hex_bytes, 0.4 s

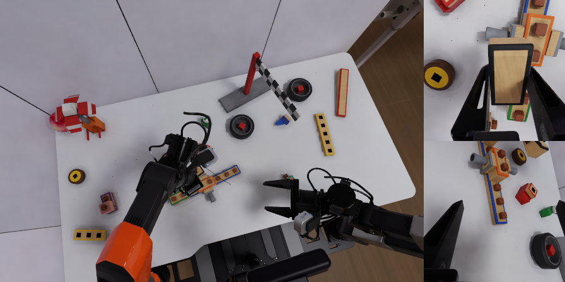R 156 682 31, -94 32 12, -13 -65 75, 84. L -58 711 100, 21 96 16, 56 2 -83, 31. Camera 823, 0 96 28, 100 0 0

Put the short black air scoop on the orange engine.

8008008008008008001A985C90F8867C880D902FFF
